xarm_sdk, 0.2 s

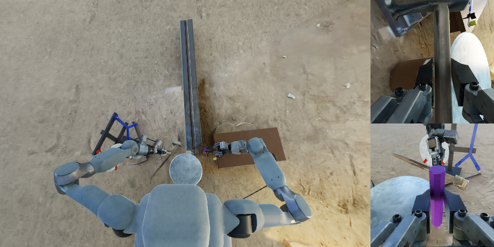R 340 -139 373, 0 94 -35, 100 0 0, 16. L 351 75 253, 2 -82 -57, -38 -53 76, 18. Camera 79 -26 1516, 36 1 -93, 0 -100 -1
right.set_servo_cartesian([340.2, -139.1, 372.6, -179.2, -69.6, 89.2])
right.set_gripper_position(134)
left.set_servo_cartesian([351.0, 75.2, 253.2, 127.0, -18.7, -12.3])
left.set_gripper_position(148)

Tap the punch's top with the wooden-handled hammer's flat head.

right.set_servo_cartesian([340.9, -137.9, 375.3, -180.2, -70.0, 90.1])
right.set_gripper_position(0)
left.set_servo_cartesian([392.1, 87.3, 201.4, 138.2, -23.5, -14.7])
left.set_gripper_position(0)
